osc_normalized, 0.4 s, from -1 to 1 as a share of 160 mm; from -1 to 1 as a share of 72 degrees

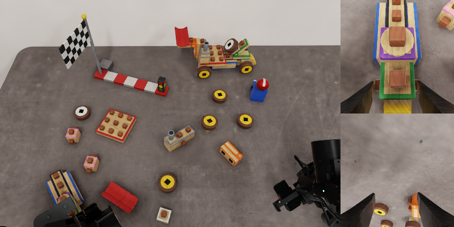R 238 -308 107, 42 -1 -91, -43 88 -21, 49. L 187 219 40, 55 35 -75, 53 -85 -1, 49. Camera 19 -5 714, 58 -3 -81, -4 -100 0

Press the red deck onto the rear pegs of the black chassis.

[0.000, 0.000, 0.000, 0.000, 0.000, 0.000, -0.13, 0.001, 0.004, 0.000, 0.001, 0.001, 0.000, -0.13]
